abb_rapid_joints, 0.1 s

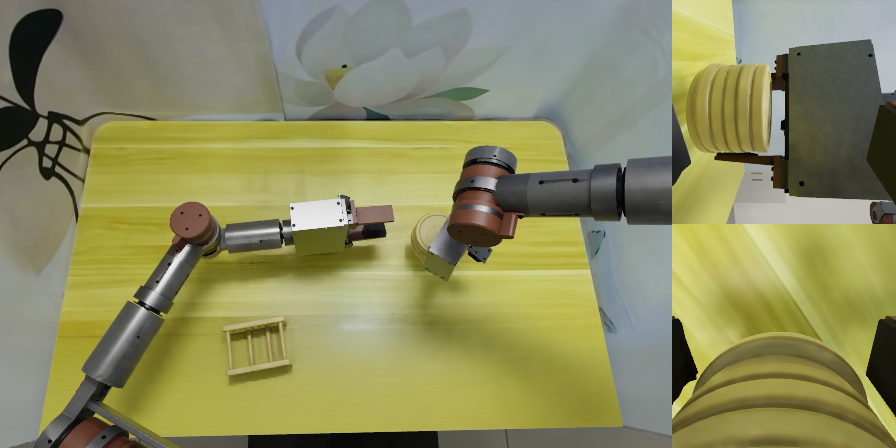R joints 3 96 -44 -65 -60 -59 16, 451 -174 76, -10 -13 -99, -81 58 0, 72. L joints 53 103 -82 -48 -89 57 4, 488 -46 128, 11 -99 -1, 1 -1 100, 72. Camera 273 50 771, 31 -3 -95, -1 -100 3
T_ROB_R: MoveAbsJ [3.3,96.3,-44.3,-65.4,-59.9,-59.0,16.5], vmax, fine, tool0;
T_ROB_R: g_MoveTo 72.0;
T_ROB_L: MoveAbsJ [52.8,102.9,-81.7,-47.8,-88.8,57.2,4.3], vmax, fine, tool0;
T_ROB_L: g_MoveTo 72.0;

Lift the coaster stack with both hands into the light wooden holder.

T_ROB_R: MoveAbsJ [5.6,96.1,-42.9,-65.5,-59.8,-61.6,10.3], vmax, fine, tool0;
T_ROB_R: g_MoveTo 60.4;
